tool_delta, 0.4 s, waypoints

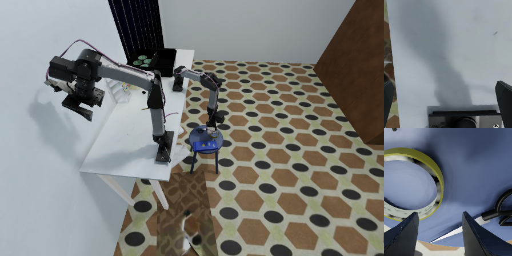R 163 1165 917, -3 96 -26, -100 -1 8, 37. L -434 516 513, -50 87 4, 10 1 100, 87. Camera 846, 0 78 63, 100 0 0

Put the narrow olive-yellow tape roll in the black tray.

R481498552501488499499 L500500500
